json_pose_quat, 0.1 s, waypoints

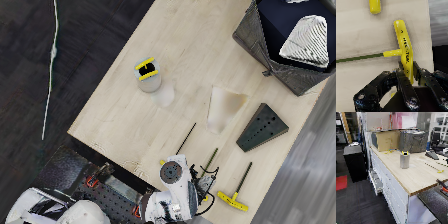R 306 -229 31, -2 -23 -97, -99 14 -2, 23. Camera 280 -167 1435, 17 11 -98, 52 -86 -1
{"arm": {"position": [0.306, -0.229, 0.031], "rotation": [0.081, 0.649, -0.752, 0.080], "gripper": 0.023}}

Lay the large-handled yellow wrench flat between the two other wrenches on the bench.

{"arm": {"position": [0.316, -0.222, 0.017], "rotation": [0.069, 0.659, -0.745, 0.078], "gripper": 0.005}}
